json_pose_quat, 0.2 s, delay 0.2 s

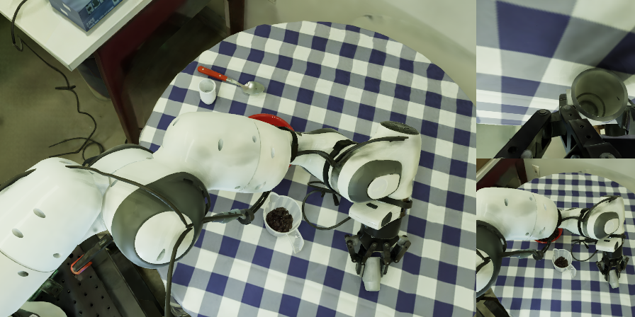R 628 -297 21, -40 -52 -75, 80 -60 -1, 41. Camera 346 -188 928, 21 29 -93, 80 -60 0
{"arm": {"position": [0.628, -0.297, 0.021], "rotation": [0.155, 0.837, 0.418, -0.318], "gripper": 0.041}}

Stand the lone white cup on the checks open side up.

{"arm": {"position": [0.627, -0.297, 0.048], "rotation": [0.093, 0.854, 0.461, -0.225], "gripper": 0.002}}
